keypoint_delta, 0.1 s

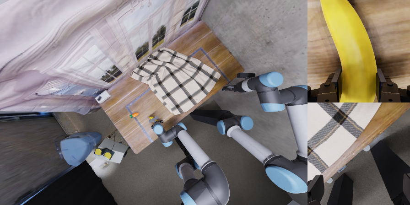R 569 771 136, 1 100 -1, 100 -1 -6, 85. L 30 1070 -155, 0 100 1, 85 0 52, 34. Camera 1095, 0 100 6, 100 0 0

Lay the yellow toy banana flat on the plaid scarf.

R500500500 L502484502471500483528500518
